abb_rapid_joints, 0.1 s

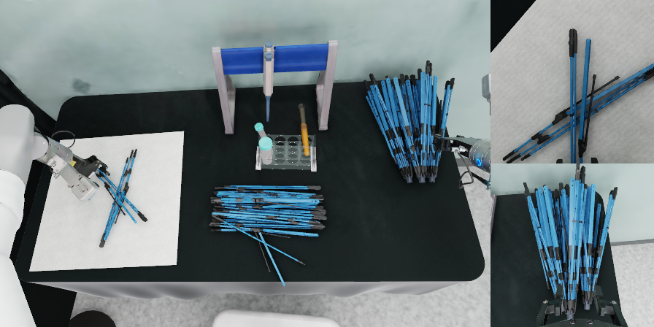R joints 40 69 -41 -98 101 46 -35, 531 -396 182, 64 -2 -77, -5 -100 -2, 40. L joints -82 44 125 -23 -7 -60 -45, 496 484 55, 5 -17 -98, -76 63 -15, 37. Camera 152 -11 876, 42 10 -90, 3 -100 -9
T_ROB_R: MoveAbsJ [39.9,69.2,-41.4,-97.7,100.7,45.6,-34.8], vmax, fine, tool0;
T_ROB_R: g_MoveTo 39.9;
T_ROB_L: MoveAbsJ [-81.8,43.9,125.2,-23.4,-7.2,-60.0,-45.1], vmax, fine, tool0;
T_ROB_L: g_MoveTo 37.2;

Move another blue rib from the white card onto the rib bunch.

T_ROB_R: g_MoveTo 39.5;
T_ROB_L: MoveAbsJ [-76.1,39.1,124.6,-14.3,-7.5,-63.1,-42.6], vmax, fine, tool0;
T_ROB_L: g_MoveTo 38.2;
